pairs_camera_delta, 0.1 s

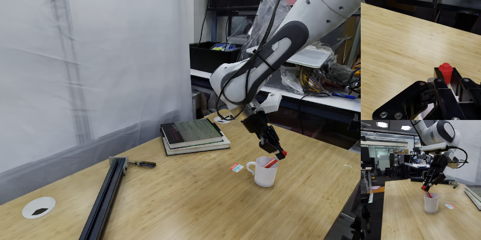R 330 112 804, 62 78 4, -44 39 -81, 16. Camera 573, -1 -91 -42

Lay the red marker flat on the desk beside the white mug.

position x=+17 y=-40 z=-37 rotation rx=+1.2 ry=-1.5 rz=+3.2 grip=-16
